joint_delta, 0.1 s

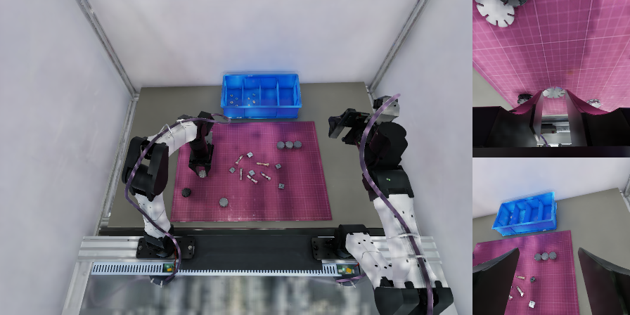R joints 0 45 51 -16 -3 16, 311 -282 323, 98 7 -17, 2 -96 -28, 84. L joints -20 109 76 -60 1 -16, 284 191 45, -5 0 -100, -7 -100 0, 30. Camera -156 14 957, 48 4 -88, 1 -100 -4

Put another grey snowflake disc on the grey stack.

L499480509493492513495
